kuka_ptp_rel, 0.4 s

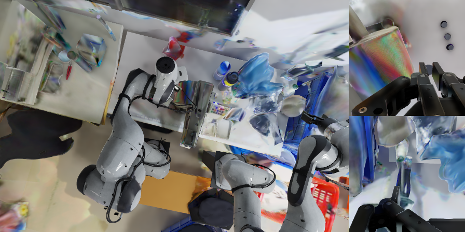R joints -10 -52 -26 -149 -7 126 -30, 341 -473 374, 49 0 -87, 0 100 1, 88. L joints -27 -32 20 -147 10 116 8, 377 210 246, -1 -1 -100, 42 91 -1, 14. Camera 145 144 1326, 8 1 -100, 18 -98 0

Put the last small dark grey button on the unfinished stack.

L: PTP_REL {A1 2.33, A2 15.43, A3 5.96, A4 -0.81, A5 -2.77, A6 16.30, A7 -2.39}
L: GRIP(0.1)
